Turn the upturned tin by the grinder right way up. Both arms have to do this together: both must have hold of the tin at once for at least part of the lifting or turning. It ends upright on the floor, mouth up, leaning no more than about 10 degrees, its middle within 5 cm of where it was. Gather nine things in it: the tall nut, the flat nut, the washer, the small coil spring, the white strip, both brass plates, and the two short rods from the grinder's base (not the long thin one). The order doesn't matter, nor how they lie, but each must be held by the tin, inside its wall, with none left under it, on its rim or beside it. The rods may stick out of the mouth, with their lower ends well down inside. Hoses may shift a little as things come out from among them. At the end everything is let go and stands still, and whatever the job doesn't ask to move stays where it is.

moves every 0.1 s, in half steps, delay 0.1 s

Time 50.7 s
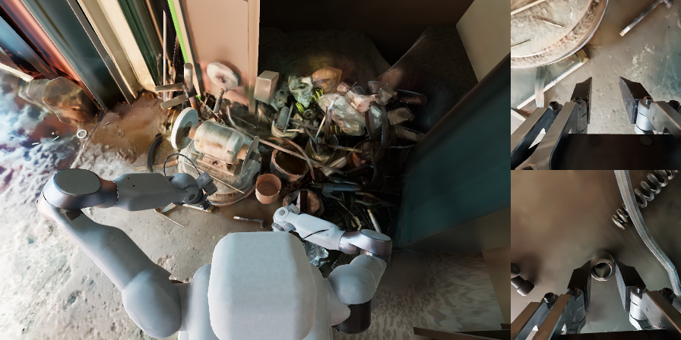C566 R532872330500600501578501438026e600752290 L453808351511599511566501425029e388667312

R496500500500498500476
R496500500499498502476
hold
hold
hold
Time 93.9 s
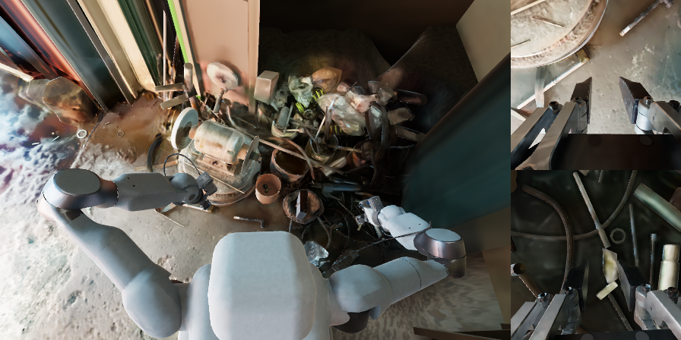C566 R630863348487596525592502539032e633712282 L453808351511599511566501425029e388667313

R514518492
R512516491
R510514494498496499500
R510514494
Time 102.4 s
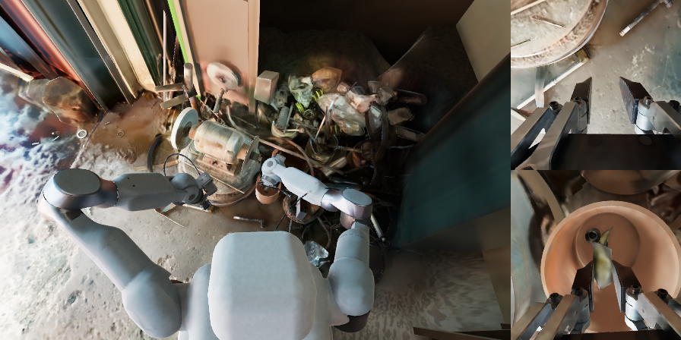C566 R518848384496599515588511454020e583737320 L453808351511599511566501425029e388667313

R502554501
R504544500
R504526505
R501520503
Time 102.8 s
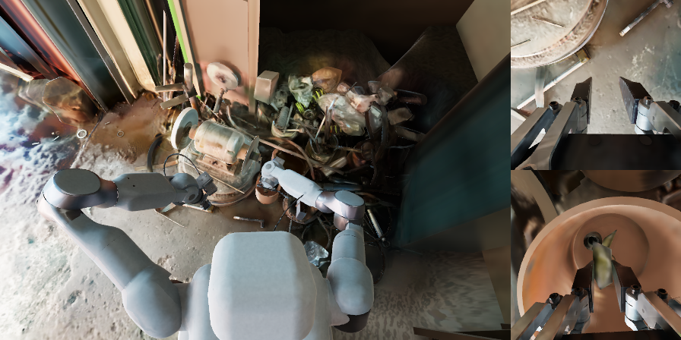C566 R518858385496599515588511453020e578740320 L453808351511599511566501425029e388667313

R499520502
R500522500
R500518500
R501516503
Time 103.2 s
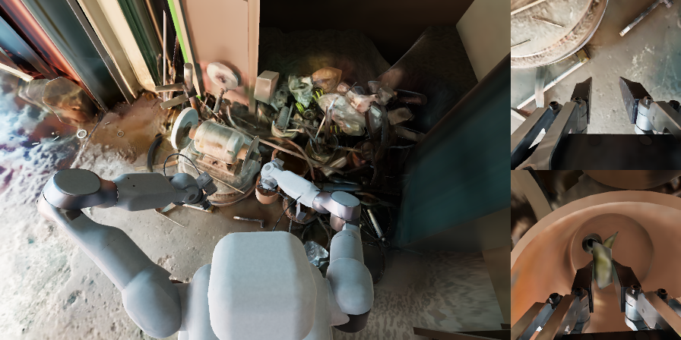C566 R518861385496599515588511453020e576741320 L453808351511599511566501425029e388667313

R499516502
R500516500
R500512500
R500506500499500502514
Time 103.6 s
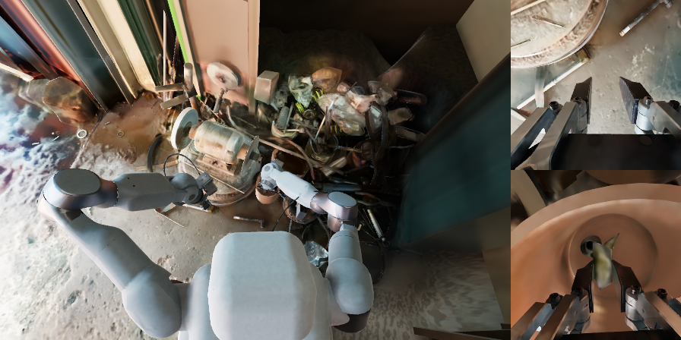C566 R518864386496599515588511453020e574742320 L453808351511599511566501425029e388667313

R499500502499500502510
R500500500500500500507
hold
hold
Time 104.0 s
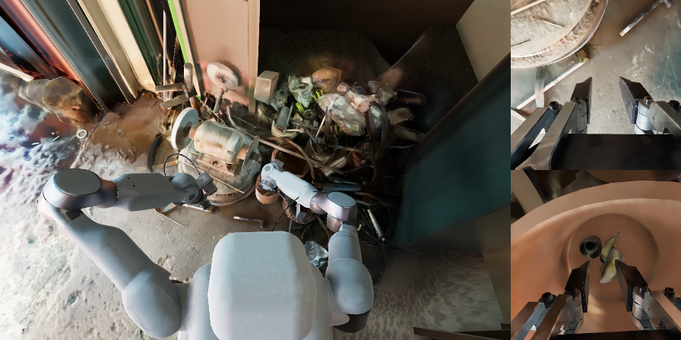C566 R518865386495599514588511453028e573742319 L453808351511599511566501425029e388667313

hold
hold
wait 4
R501474498
R502446497
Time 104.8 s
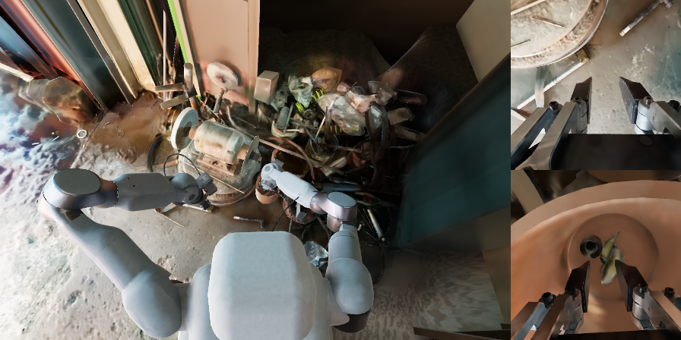C566 R518864385496599514588510453028e575742320 L453808351511599511566501425029e388667313

R499414502
R494394503
R494384499
R493380496e548476493
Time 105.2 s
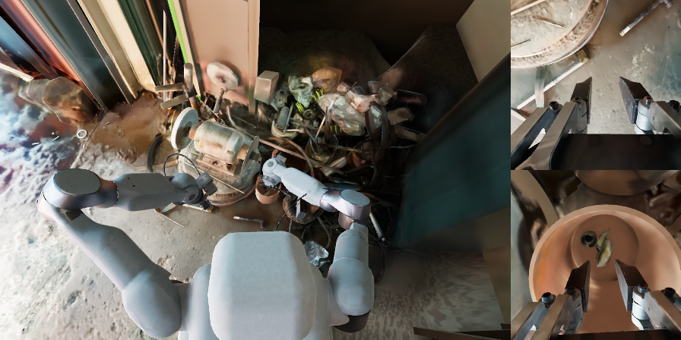C566 R520848384497599514588509453028e584737320 L453808351511599511566501425029e388667313

R504382493e547478490
R509384489498498503500
R533396482
R547402483
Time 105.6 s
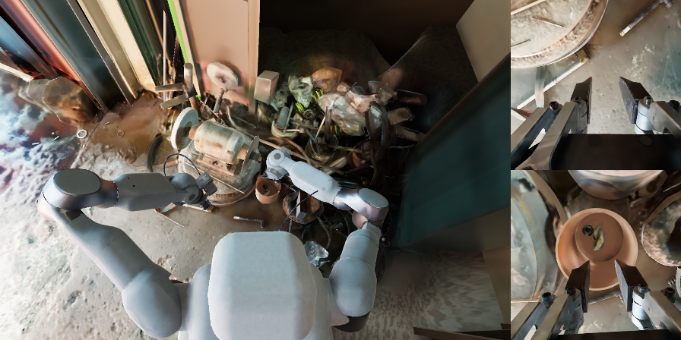C566 R523825381496599512588509453028e594731318 L453808351511599511566501425029e388667313

R556434475500500500494
R554456476500498500494
R554468476
R561480475498500499500
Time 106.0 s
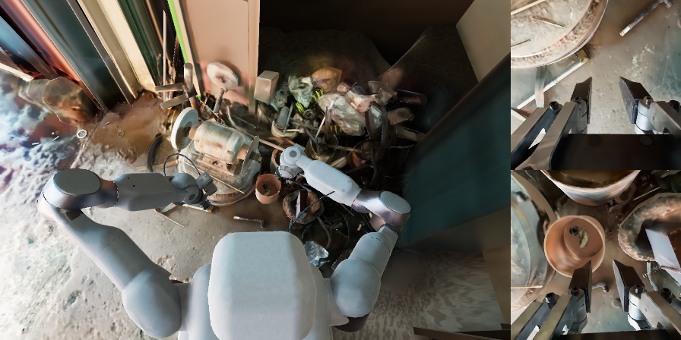C566 R534813376496599512588509453023e607725313 L453808351511599511566501425029e388667313

R563490474e549470468
R567498472e549472464
R541498485
R537504484497498501500
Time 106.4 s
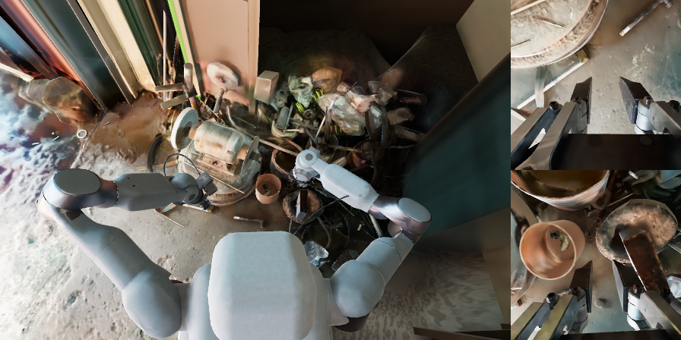C566 R548812371497599511588508452023e616720306 L453808351511599511566501425029e388667313

R548512477
R571516474
R542510480
R539514481497500501500
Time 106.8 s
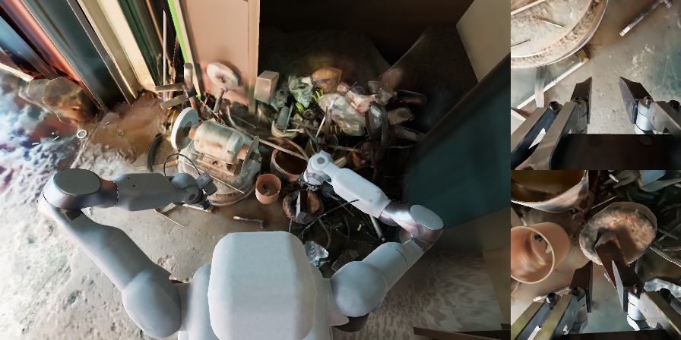C566 R558814367497599510588507453023e622717299 L453808351511599511566501425029e388667313

R550520478
R569526473
R543518481
R539520481497500498500
